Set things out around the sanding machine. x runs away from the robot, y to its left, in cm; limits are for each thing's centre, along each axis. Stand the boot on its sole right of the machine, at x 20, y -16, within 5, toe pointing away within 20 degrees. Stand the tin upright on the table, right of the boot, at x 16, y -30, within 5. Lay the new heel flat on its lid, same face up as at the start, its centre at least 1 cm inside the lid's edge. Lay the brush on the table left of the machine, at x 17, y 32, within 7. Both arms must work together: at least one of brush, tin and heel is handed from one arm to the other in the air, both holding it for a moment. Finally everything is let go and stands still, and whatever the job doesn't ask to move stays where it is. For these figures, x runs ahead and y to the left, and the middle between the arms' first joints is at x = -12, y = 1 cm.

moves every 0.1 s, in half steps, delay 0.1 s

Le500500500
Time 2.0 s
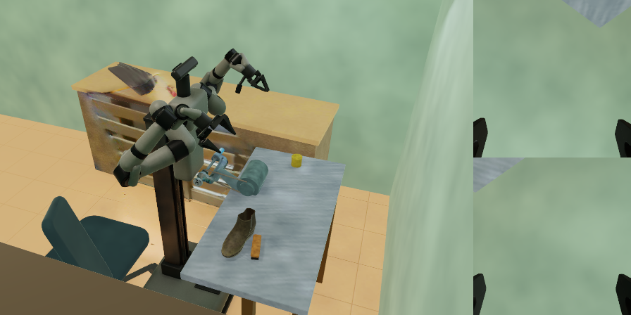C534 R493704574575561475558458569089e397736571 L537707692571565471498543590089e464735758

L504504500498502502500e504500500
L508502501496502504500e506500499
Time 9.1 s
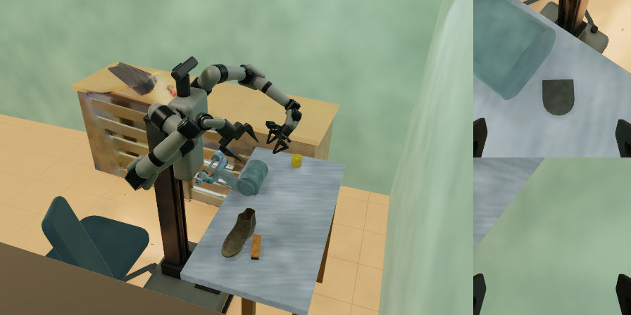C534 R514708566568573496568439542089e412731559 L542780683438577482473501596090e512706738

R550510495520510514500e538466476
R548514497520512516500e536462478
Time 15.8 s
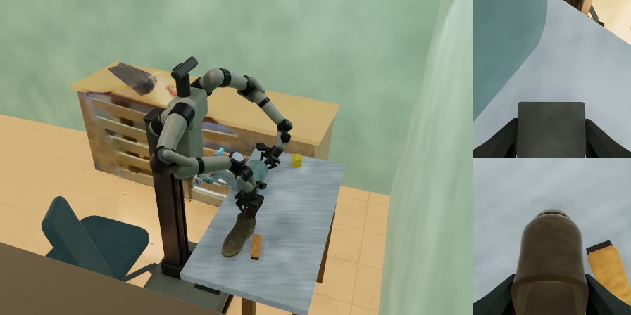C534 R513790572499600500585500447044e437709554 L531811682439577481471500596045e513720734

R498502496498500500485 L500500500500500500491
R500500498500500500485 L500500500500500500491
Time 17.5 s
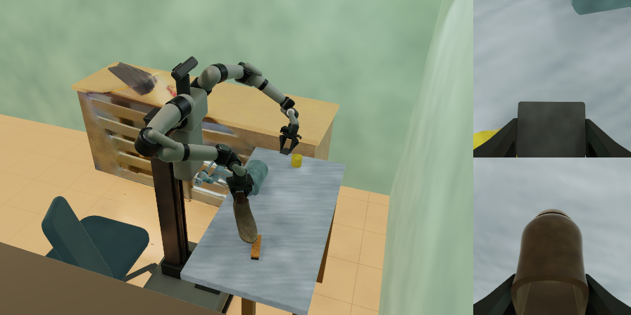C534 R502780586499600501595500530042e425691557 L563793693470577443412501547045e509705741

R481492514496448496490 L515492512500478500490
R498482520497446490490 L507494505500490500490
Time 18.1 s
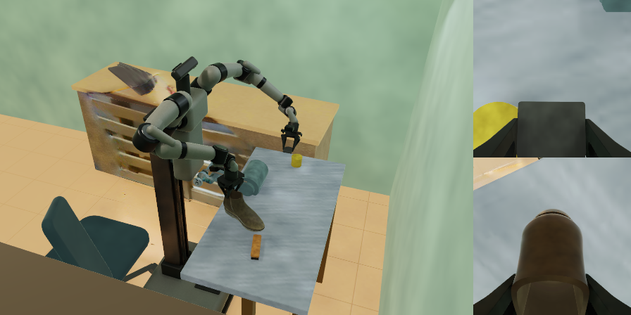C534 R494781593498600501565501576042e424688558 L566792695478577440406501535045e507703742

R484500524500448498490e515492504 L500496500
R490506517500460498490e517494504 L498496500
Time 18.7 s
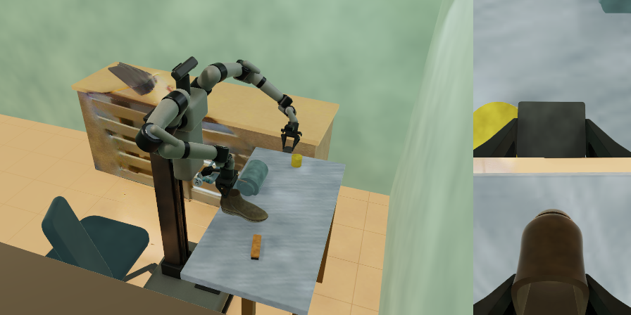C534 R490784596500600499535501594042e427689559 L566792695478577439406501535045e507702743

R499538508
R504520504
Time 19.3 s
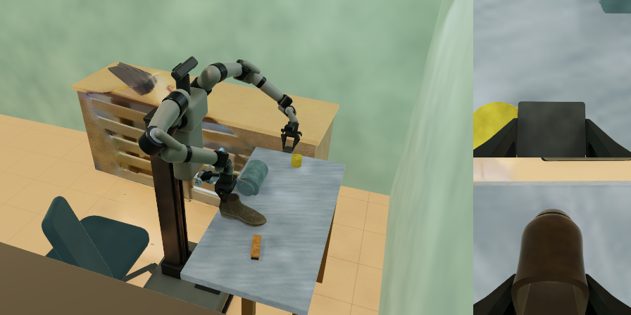C534 R489790597499600500535501594042e429691558 L566792695478577439406501534045e507702743

R506498503
hold
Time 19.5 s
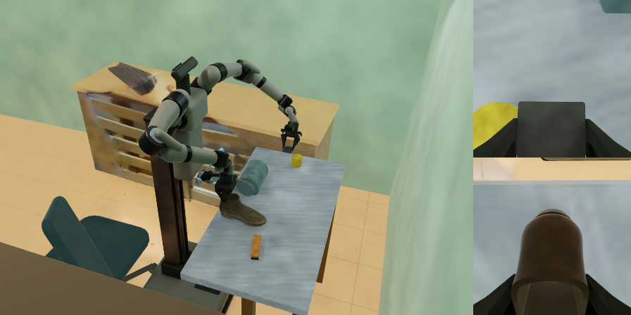C534 R490790597499600500535501594042e429691558 L566792695478577439406501534045e507702743

hold
hold
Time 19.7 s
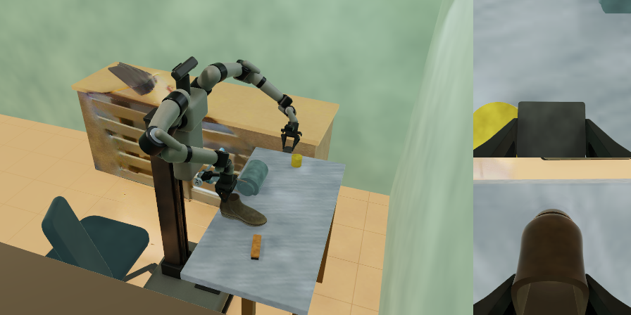C534 R490790597499600500535501594042e429691558 L566792695478577439406501534045e507702743

hold
hold
hold
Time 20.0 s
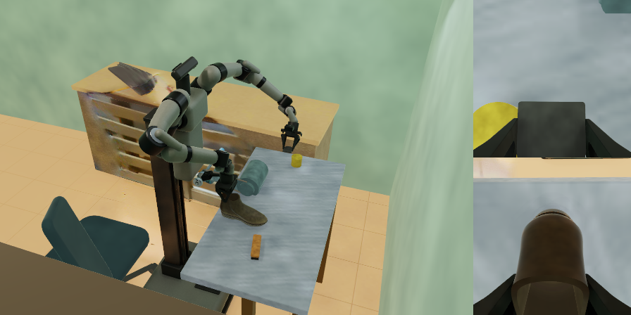C534 R490790597500600500535500594042e429691558 L566792695478577439406501534045e507702743

hold
R500500498500500500532 L519502492
R500500500500500500532 L537506486
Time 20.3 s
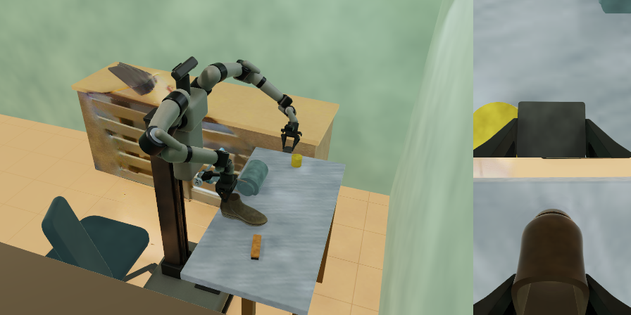C534 R490789597500600500535500594045e429691558 L566792695479577439406501534045e507703742

R498500500500500500525 L556516476
R496502500500500502506 L555526470
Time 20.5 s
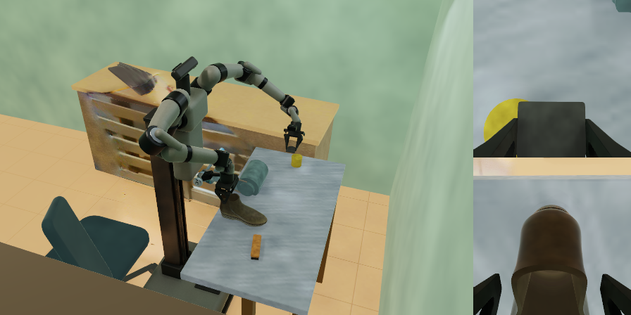C534 R491789597500600499535500594070e429691558 L572791694480577439406502533045e509705740

R496482500 L528542479
R496464500 L503548488
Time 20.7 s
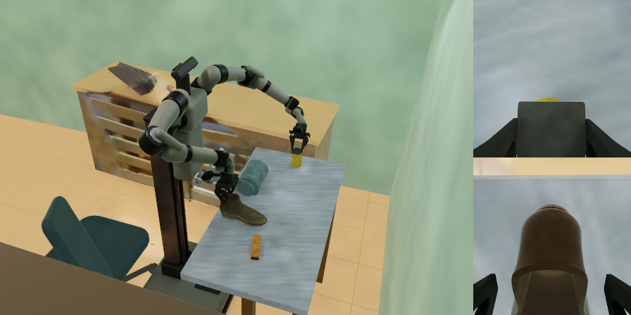C534 R491789597500600499535500594073e429690558 L578793692481577439406503533045e513709737

R501444494500502502500 L492534499
R508436479500508500500 L492516501
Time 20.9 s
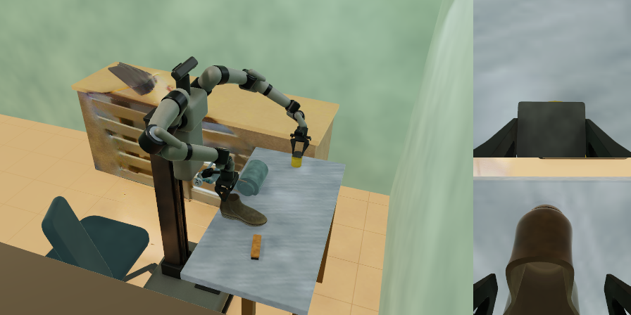C534 R491785599500600501534499594073e429689559 L578797691480577439406501533045e514712735

R522456457498528498500e481466514 L498502498500502500533
R524484447498544500500e491478509 L500500498500502500533
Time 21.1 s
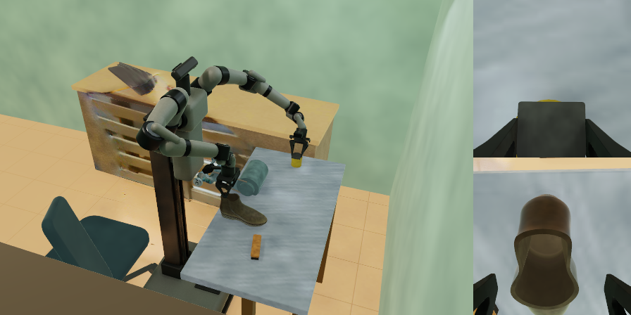C534 R493779597501600501538499592073e427686560 L577799691479577439406500533049e514713735

R533504436498554502500 L500500498500502500524
R536508438500554502500 L500500498500502500505
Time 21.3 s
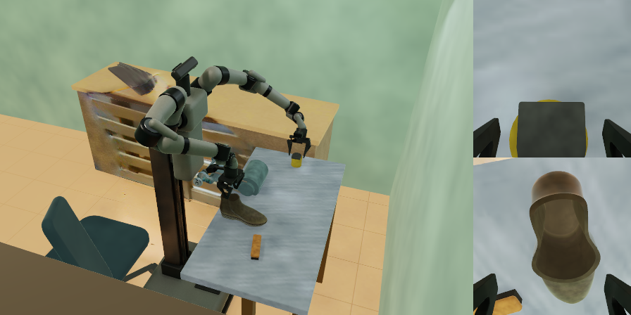C534 R496778591501600500554499584073e426684561 L577799691479577439406500533073e514713735

R539512435500556502500 L500502498506502497500
R542510439500554502500 L498506500510502497500
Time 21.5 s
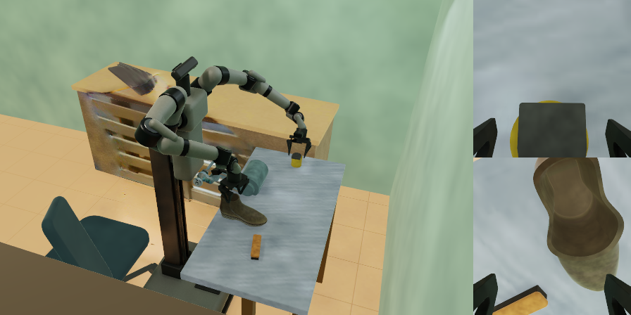C534 R499779584501600500569500572073e426684560 L577798691479577440406500533076e514712735

R540512441502554502500 L502508502521500492500
R540512441502554502500 L502516504533500488500
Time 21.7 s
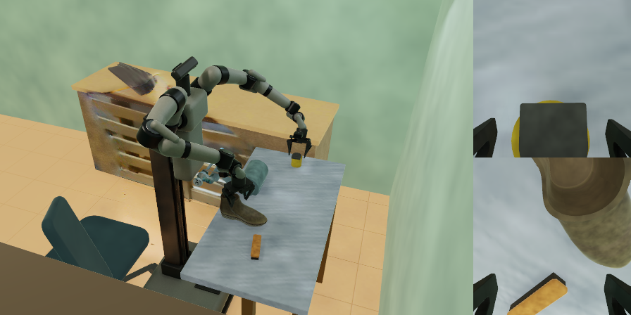C534 R504780578501600499582500557073e428685560 L577799691480580444406500534076e514711735

R540514441500554502500 L504514504538500484500
R540514443500554502500 L509512505542498481500
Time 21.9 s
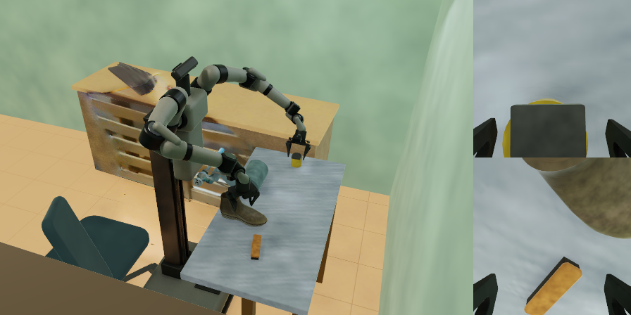C534 R508781571501600499592500540073e430687559 L577802691483587454406500535076e514708734

R539520450502554502500 L507514505542498481500
R535526452502554502500 L509514505542500481500
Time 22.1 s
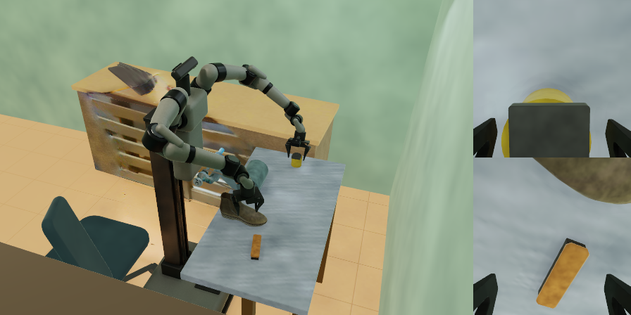C534 R512783565501600498598500522073e433689558 L577804693489594468406500533076e514704733

R535560452504546502487 L508512495538502484500
R539590450504538502487 L505512491537502486500
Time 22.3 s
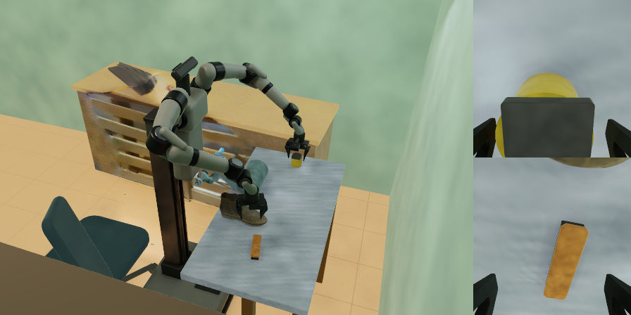C534 R516785559500600498600500504070e436692558 L578805694494598483406500533076e514702732

R526588465504526502492 L503510492525502489500
R513564491504514502500 L501506492515502492500
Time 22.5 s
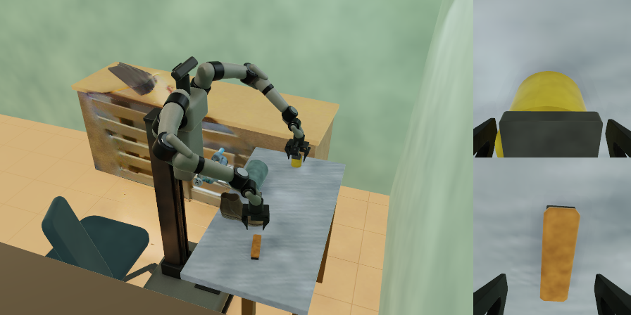C534 R519794553499600498600500491059e441697557 L578807694498600495406500533076e515702729

R510528503504506500500 L502502498508500495469
R510504499 L500500498502500498469
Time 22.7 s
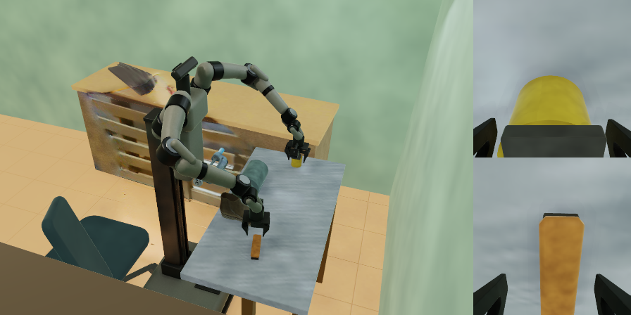C534 R520800553498600499599501488059e443701557 L578807694500600499406500534069e516701728

L500500498500500498482
L500500498500500498490
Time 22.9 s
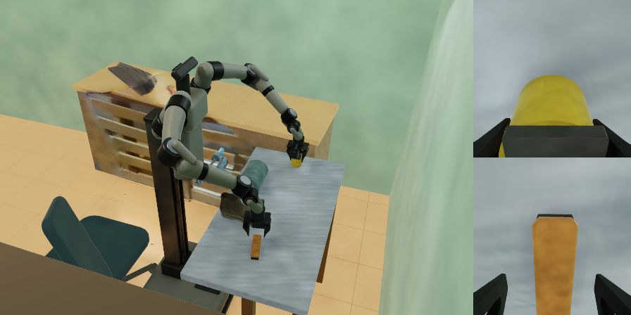C534 R520800553499600499599501488059e444702557 L578807694500600500406500534055e516701728

L500500500500500500490
L500500500500500500490
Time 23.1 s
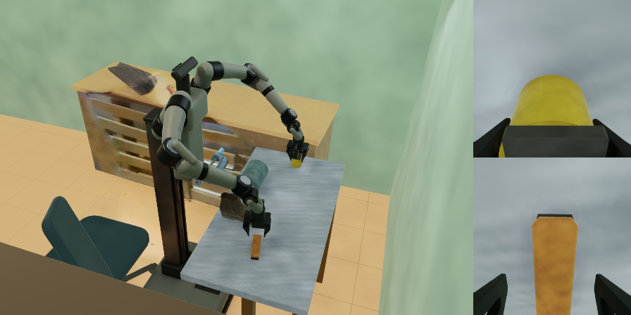C534 R520800553499600499599501488059e444702557 L578807693500600500406501534055e516701728

hold
hold
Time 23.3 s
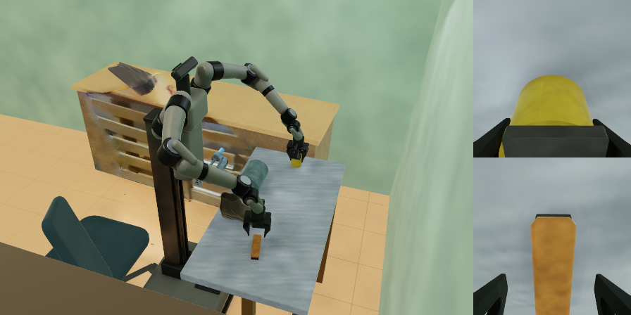C534 R521800553499600499599501487059e444702557 L578807693500600500406501534055e516701728

L500490500
L500482500
L500458500
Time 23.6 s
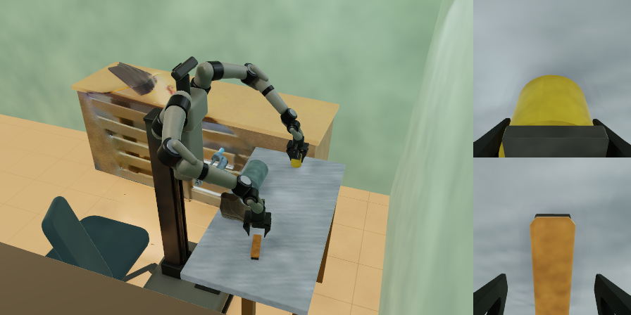C534 R521800553499600500599501487059e444702557 L578806693501600499406501534055e516701728

L503440506
L503446508
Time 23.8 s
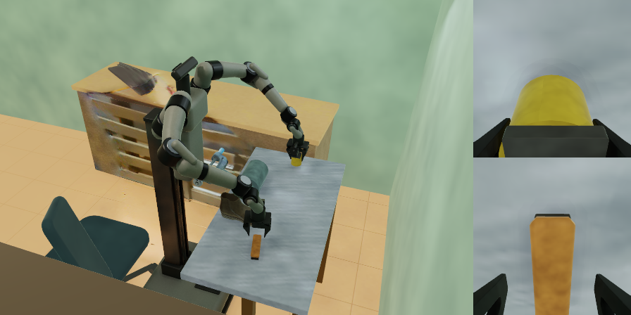C534 R521800553499600500599501487059e444702557 L578802692501600499406501535055e515699729

L503462506
L498482504
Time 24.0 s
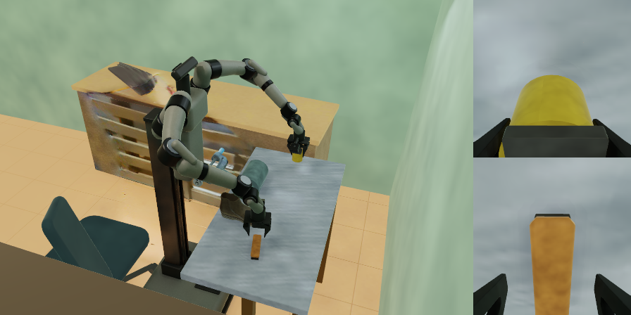C534 R521800553499600500599501487059e444702557 L579797693502600499406502535055e514696730

L496494504
L496498504
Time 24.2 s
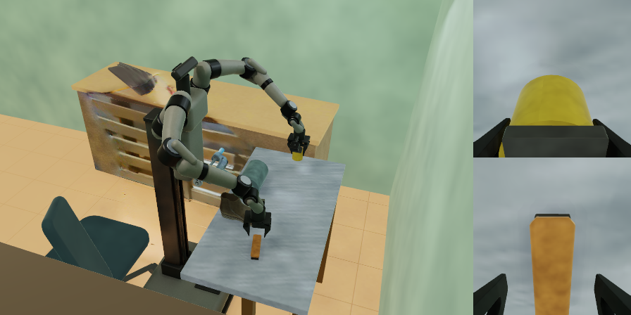C534 R521800553499600500599501487059e444702557 L579796692502600499406502535055e513695730

L496498504
L498498502
L498498504
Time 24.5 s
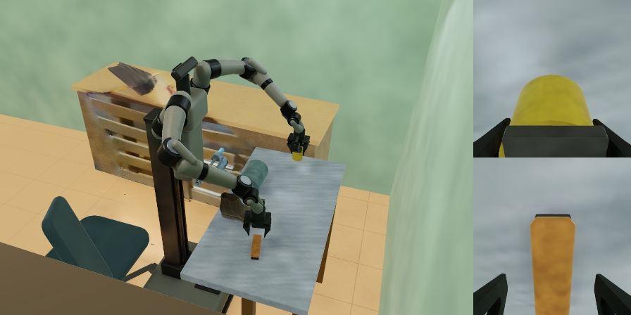C534 R521800553499600500599501487059e444702557 L579796693502600500406502535055e513695730

hold
hold
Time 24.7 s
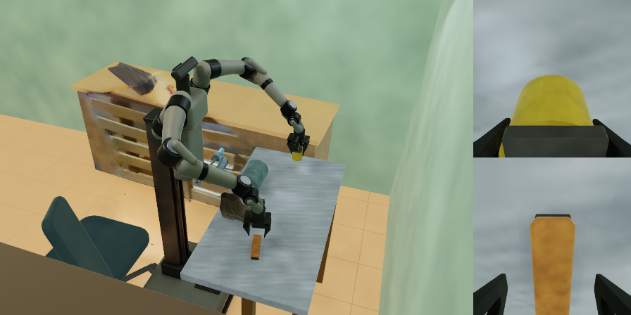C534 R521800553499600500599501487059e444702557 L578796693501600500406501535055e513695730

hold
hold
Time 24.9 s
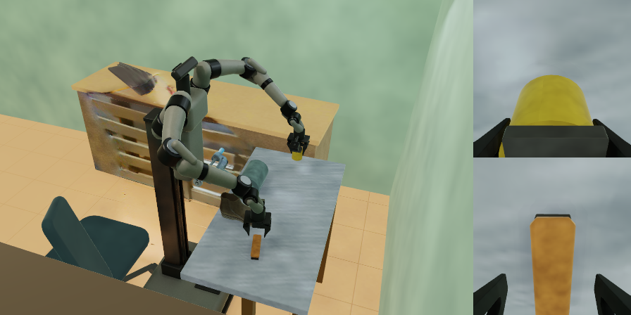C534 R521800553499600500599501487059e444702557 L578796693501600500406501534055e513695730

hold
R501512506 L493498491500504500490
R503524510 L488494483500508500490
R503540514 L473486457500518500490
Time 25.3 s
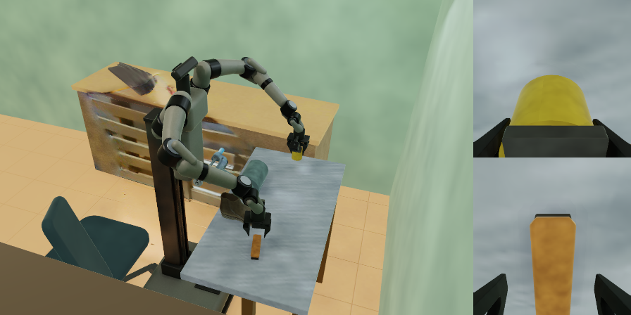C534 R521801553499600500599501486059e444702557 L578795692501600500406501535055e513694730

R506548517 L461478440500526500490
R503544510 L446468411500538498490
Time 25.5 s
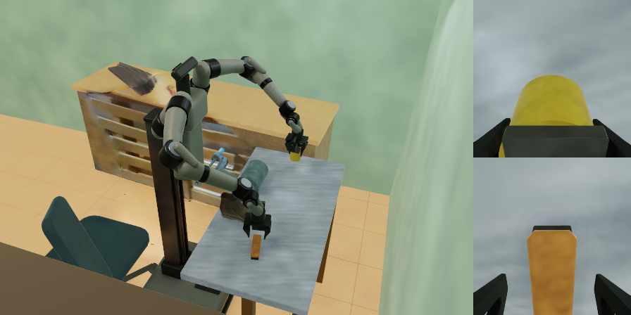C534 R521805554499600500599501486059e445705557 L574794688500600500409500541055e513693730

R503536506 L439464398500544498490
R504518504498498500462 L433468378498550500490
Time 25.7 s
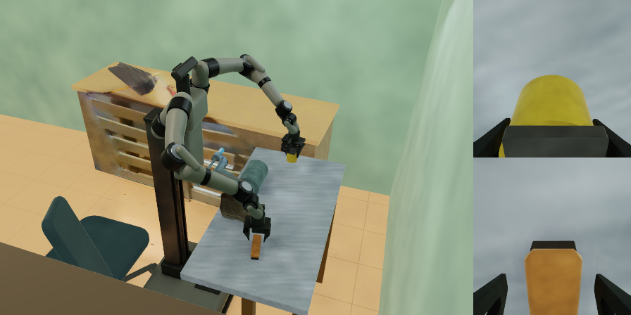C534 R521809554499600501599501485059e447707557 L569791681500600500414500552055e512690729

R506506503498496498462 L434474370498554500490
R506498503498496498476 L438484368498556498490
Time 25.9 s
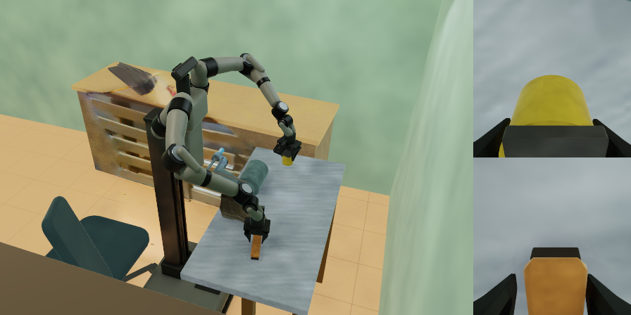C534 R521811554498600500599502485040e447708557 L562788669501600500424501565055e513689727

R504498504500498498489 L435494364500556500490
R502482502500498500489 L437500362500554500490
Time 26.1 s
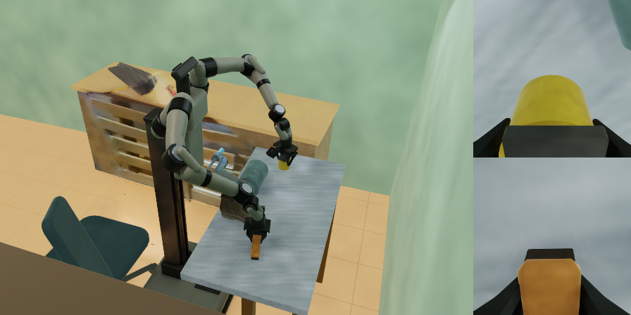C534 R521811554499600500599501486034e447708557 L557787657501600500437501577055e515689722

R502464502500498500489 L437500360498556500490
R505434489498490498490 L437500360498556502490
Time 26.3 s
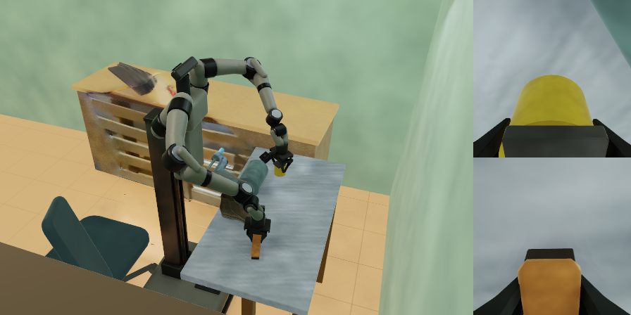C534 R522809555499600500599501487034e447708557 L550787644501600500452500588055e518690715

R501416472496486498490 L441500362498554500490
R500424440492470499490 L437504366500548500490
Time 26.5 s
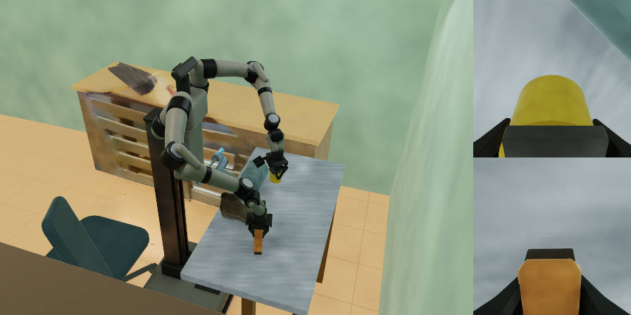C534 R523803556500600500600500491034e446704557 L545786631501600500469500595055e521692707

R503436419490456497490 L429504367500542502490
R502448407488450497490 L427500365498532502490
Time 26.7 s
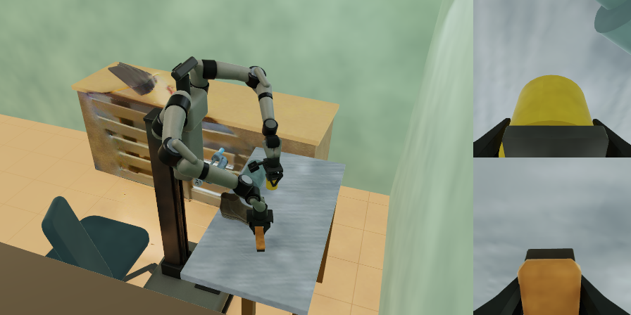C534 R524796551501600499600499504034e444701557 L539786619501600501483500599055e523695698

R496450406486452498490 L425498365498524502490
R500450409488450497490 L421500368498522502490
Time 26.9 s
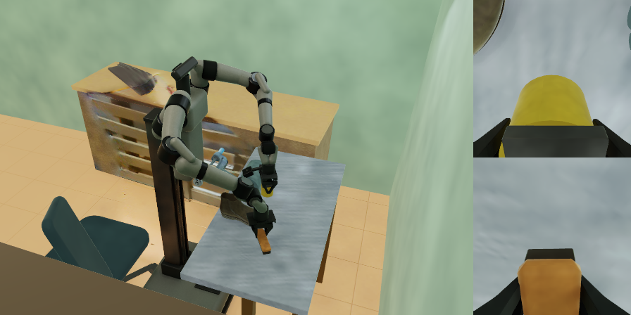C534 R524792542503600496598498521034e444699556 L533786606501600500492500600055e523698689

R505450415488450497490 L421498366498520500490
R505454419488454497490 L416502370498520500490
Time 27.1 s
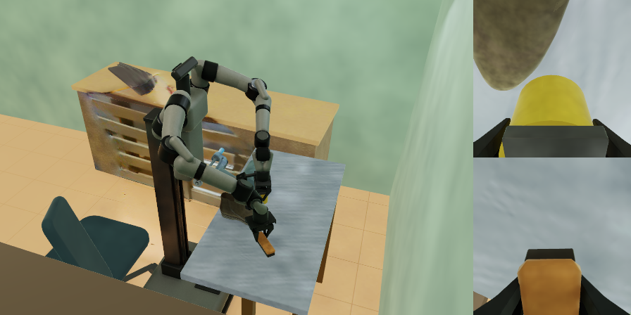C534 R523786531505600491593499538034e445699556 L527786594501600501499499600055e522701678

R510462441492452499490 L406504375498520502490
R512474464496464498490 L392514389498514502490
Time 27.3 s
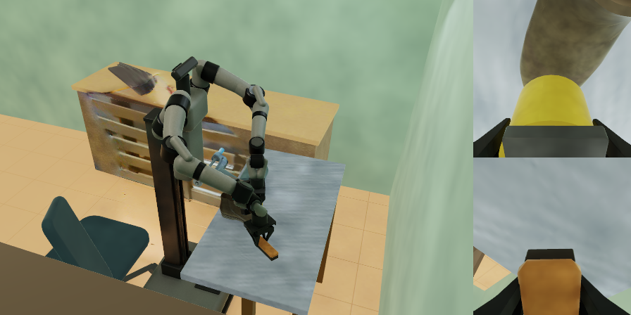C534 R523781523507599488585500552034e447699556 L520786582501600501504499600055e519704668

R506488477498478500490 L383520402498508502490
R502502498500486502490 L391528423
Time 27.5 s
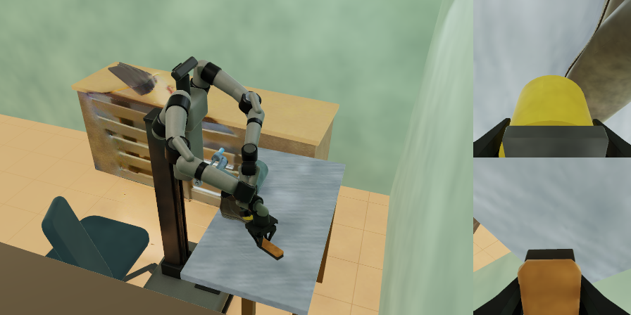C534 R525778518510599487580500560034e450700557 L511788572501600500507500600055e514707659

R502504504 L407534442
R501502506 L442550464
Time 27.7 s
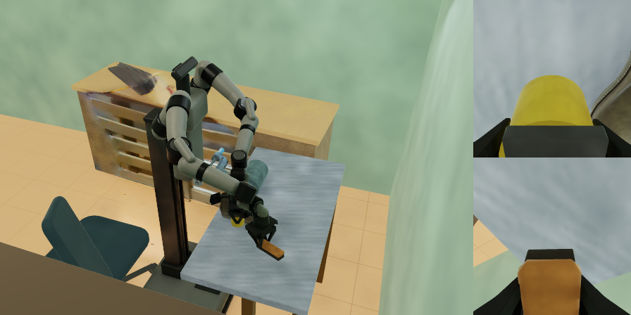C534 R525778518510599487578501563034e451701557 L501791566501600500508500600055e509710652

R500500504 L465566478
L478562486e479550488
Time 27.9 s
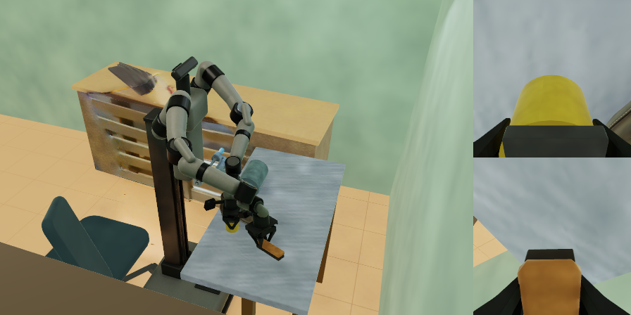C534 R525778518510599487578501563034e451701557 L497796563501600501508499600055e506714648

L485550490e485544494
L483532490
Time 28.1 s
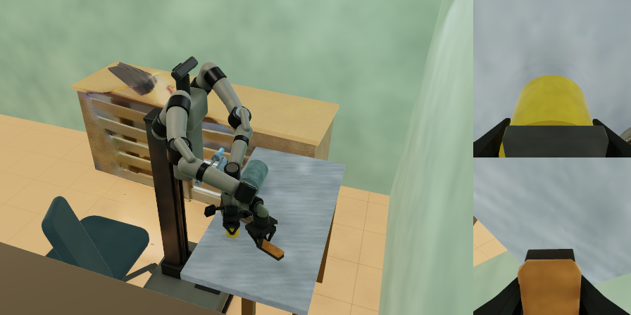C534 R524778518509599487578501563034e451701557 L497803563502600502507498600055e504718647

L485524490
L487512489
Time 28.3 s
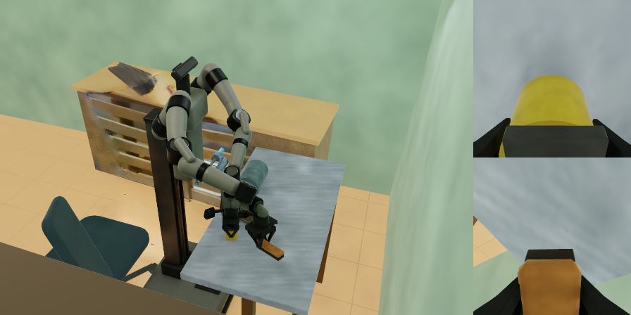C534 R524778518509599487577501563034e451701557 L496806563501600502507498600055e503721647

L489504491
L491502495
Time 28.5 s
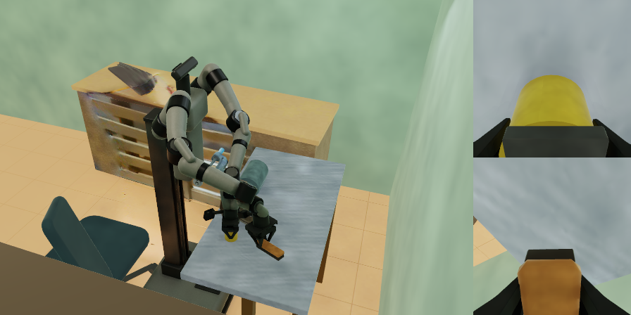C534 R524778518509599487577501564034e451701557 L496806562501600501507499600055e503721646

L493502495
L491502495
L491502495
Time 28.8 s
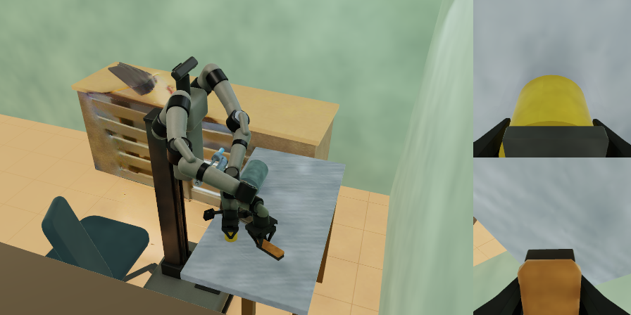C534 R524778518509599487577501564034e451701557 L495806562501600501507499600055e502721646

L494502497
hold
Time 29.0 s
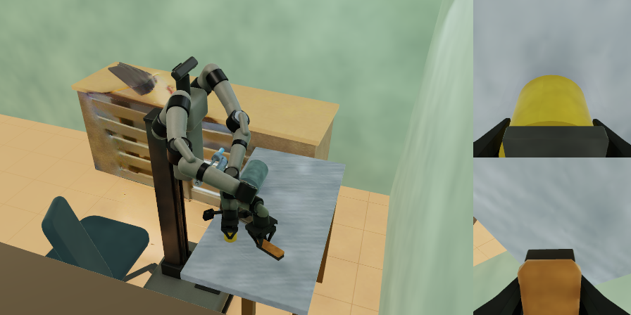C534 R524778518509599487577501564034e451701557 L495807562500600500508500600055e502721646

hold
hold
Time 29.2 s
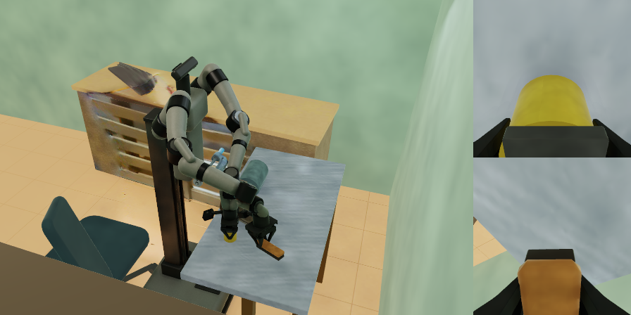C534 R524778518509599487577501564034e451701557 L495807562500600500508500600055e502721646

L500502500500500500520
L500500500500500500520
